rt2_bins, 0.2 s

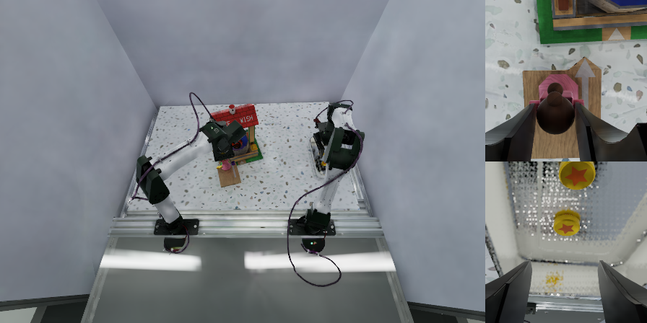R 344 -419 67, -10 -2 -100, 19 -98 0, 52. L 269 80 177, 50 15 -85, 25 -97 -3, 29. Camera -208 -47 932, 51 5 -86, 1 -100 -5

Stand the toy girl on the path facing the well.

0 128 128 128 128 128 128 100 126 103 104 128 124 123 255
